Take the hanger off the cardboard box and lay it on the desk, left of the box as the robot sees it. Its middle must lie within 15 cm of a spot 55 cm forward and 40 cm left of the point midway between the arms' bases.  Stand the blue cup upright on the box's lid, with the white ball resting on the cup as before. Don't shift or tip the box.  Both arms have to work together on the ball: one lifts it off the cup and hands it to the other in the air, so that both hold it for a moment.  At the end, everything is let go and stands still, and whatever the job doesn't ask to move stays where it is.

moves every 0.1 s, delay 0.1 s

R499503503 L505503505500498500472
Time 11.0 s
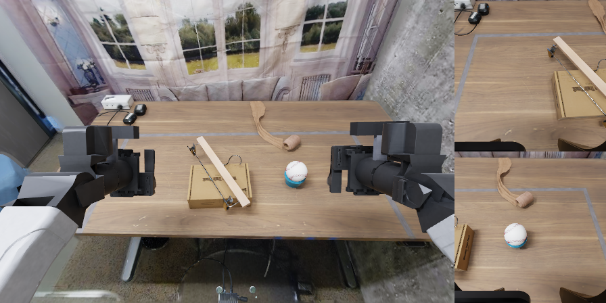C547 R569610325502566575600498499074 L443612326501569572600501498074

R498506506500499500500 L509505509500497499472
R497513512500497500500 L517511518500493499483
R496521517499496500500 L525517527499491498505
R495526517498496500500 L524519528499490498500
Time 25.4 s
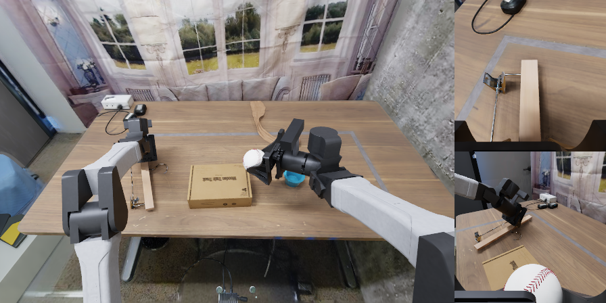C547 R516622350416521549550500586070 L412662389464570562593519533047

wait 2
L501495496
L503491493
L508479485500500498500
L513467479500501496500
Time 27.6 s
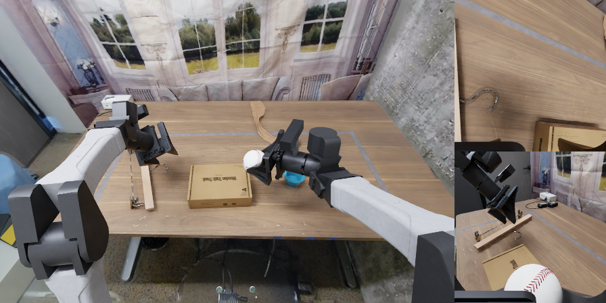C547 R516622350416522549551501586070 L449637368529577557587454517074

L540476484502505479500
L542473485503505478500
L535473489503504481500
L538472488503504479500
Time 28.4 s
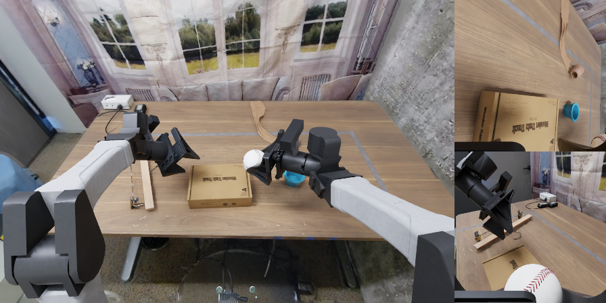C547 R516622350416521549551501586070 L470633358559563551567427513074

L534472488504504480500
L537470487504505479500
L538468488504505477500
L532470489504504480500
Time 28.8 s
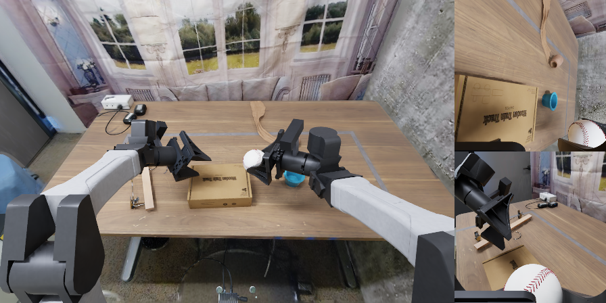C547 R516622350416521549551501586070 L481630354572551548552415511074

L535470487503505479500
L535468487504505479500
L532469488504504480500
L529469489504504482500
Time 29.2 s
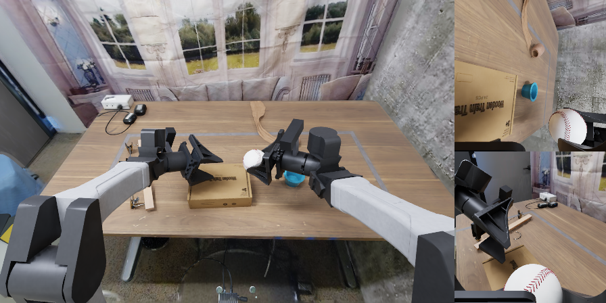C547 R516622350416521549551501586070 L492628349582538544537408511074

L523469492504503483500
L519470493505502485500
L515473493504502487500
L513475494504502489500
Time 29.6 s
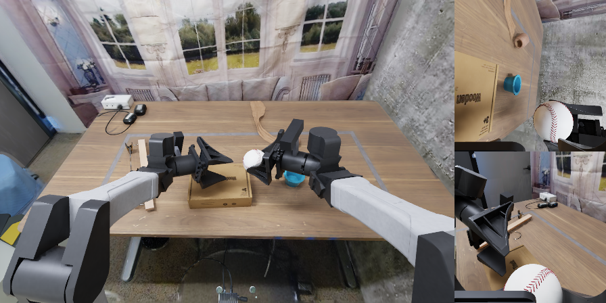C547 R516622350416521549551501586070 L499625347587527542525404510074

L510477495504502491500
L508481495503502492500
L508484494502502493500
L508487493502502493500
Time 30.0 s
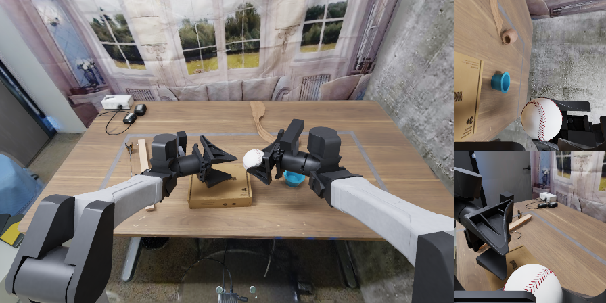C547 R516622350416521549551501586070 L502622347589520541518402508074

L508488493501502494500
L506490495501502495500
L503492497501501497500
L500494498
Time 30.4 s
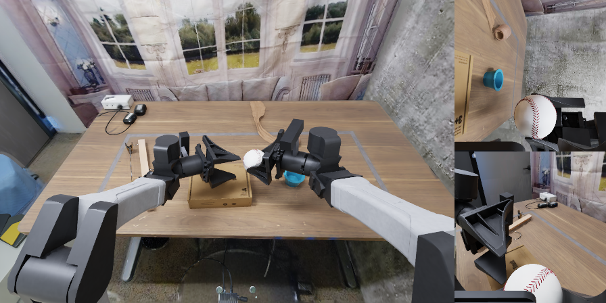C547 R516622350416521549551501586070 L505620346590516541515401507074

L499496498
L500496497
L499496497
L499496497
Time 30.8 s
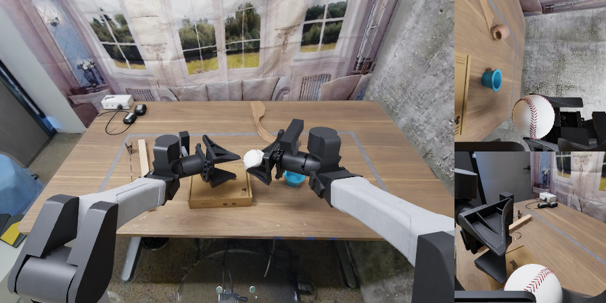C547 R516622350416521549551501586070 L505620345590516541514401507074

L500496498
L500496499
L499496499
L499496499
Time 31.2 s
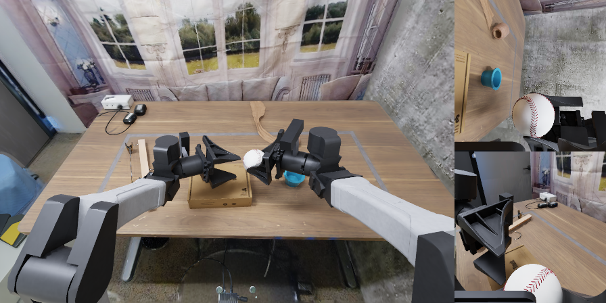C547 R516622350416521549551501586070 L505620345590515540513401507074

L499497499
L499497500
hold
hold
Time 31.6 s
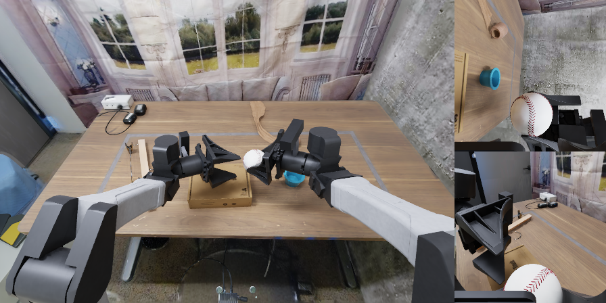C547 R516622350416521549551501586070 L505619345590515540513401506074

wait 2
L508500502
L516501504
L525501508
L529502512
L527503516
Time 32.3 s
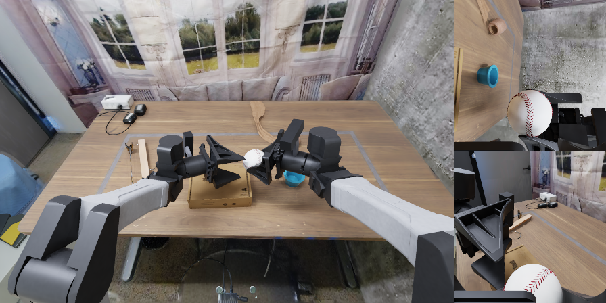C547 R516622350416521549551501586070 L510617344591514538513401505074

L518508517499497500500
L514512517498496500500
L513512517498496500500
L514510517499497500500
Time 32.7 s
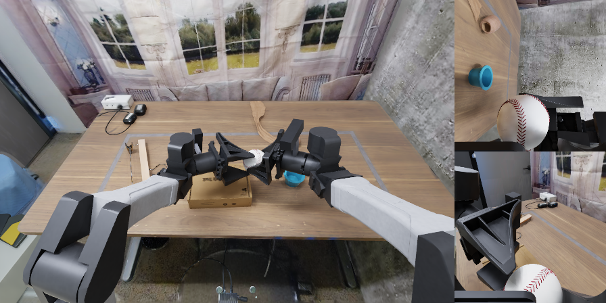C547 R516622350416521549551501586070 L515618346591514539513401505074

L514508515
L513506514
R498500498 L513506513
R498500498 L514506513
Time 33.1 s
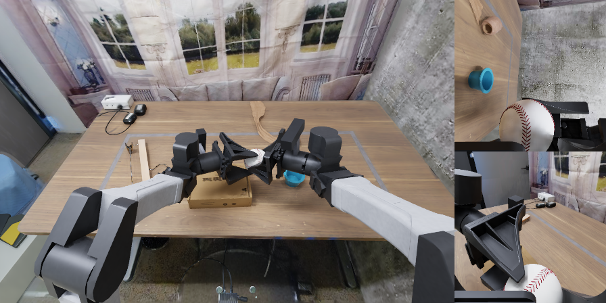C547 R517622351416521551552500586070 L517619348591514539513401506074

R498501497 L513505512
R497501497 L511505511
R497501497 L509504510
R497501497 L508503509
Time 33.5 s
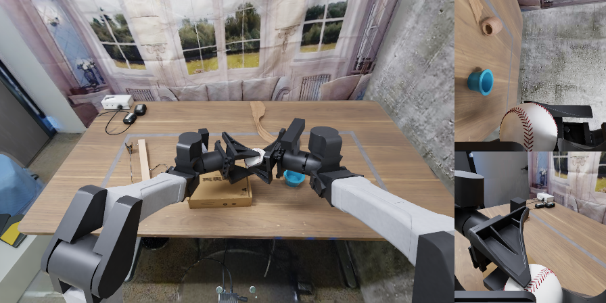C547 R517622351417521551552500585070 L518619349591514539513401506074

R497501497 L507503509
R497501497 L507503509
R498501497 L506503507
R499502497 L503502504500499500488
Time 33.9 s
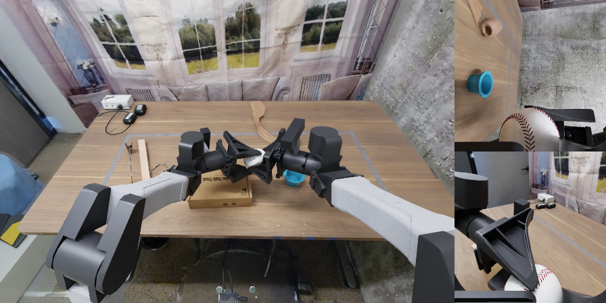C547 R516622351416521550551500586070 L520620350591514540513401506074

R501502499 L500502502500499500488
R501502500 L499501502500500500490
R501502500 L499500501500500500491
R501502499 L499500501500500500491
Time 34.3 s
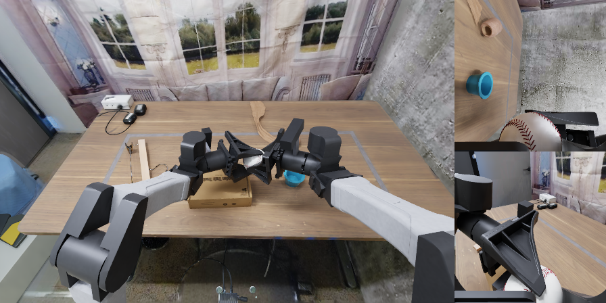C547 R516622351416521550551500586070 L521620350591514539513401506071

R501502499 L499500501500500500491
R501502499
R501502499
R501502499
R501502499
R501502499
R501502499
R501502499
R501502499
R501502499
R501502499
R501502499
hold
hold
R500502499499500500514
R500502499499500500505
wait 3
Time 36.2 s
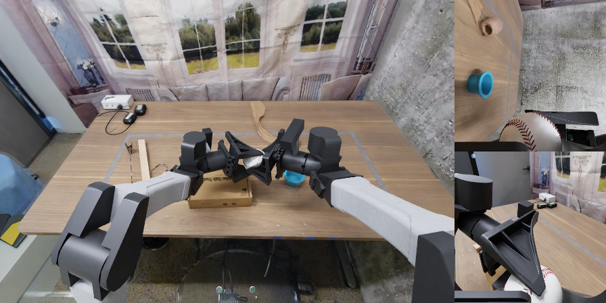C547 R516622351416521550551501586073 L521621350591514539513401506071

hold
R504499497
R508498495
R520496488498502498500
R529492481496504497500 L500498501
R539493480492510494500 L499498502
R543495483491514492500 L498498502
